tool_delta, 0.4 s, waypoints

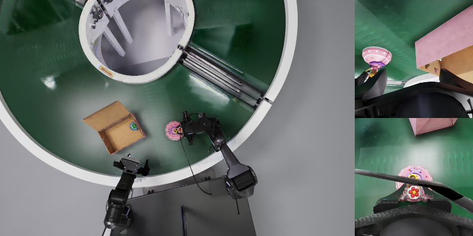R 17 1106 -15, -58 81 -12, -21 -1 98, 24. L -180 1033 -152, 14 76 63, -97 -4 26, 80. Camera 1189, 1 100 4, 100 -1 0

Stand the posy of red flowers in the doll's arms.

R501499493501500501514 L478478528513501519499
